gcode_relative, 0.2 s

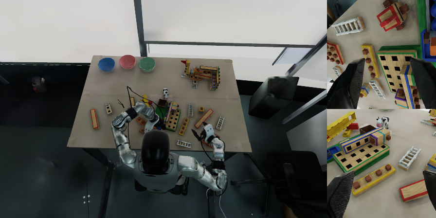R 258 -230 132, 78 56 -30, 58 -82 -1, 80. L 246 -3 123, -12 -43 -89, 46 77 -44, 52. Camera -180 -18 1139, 48 0 -88, 4 -100 2

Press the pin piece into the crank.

T1 G91 G1 X0.0 Y0.0 Z0.0 A0.0 B0.0 C0.0 S82.0
T2 G91 G1 X3.7 Y25.0 Z-7.6 A5.0 B-1.2 C-1.0 S53.1
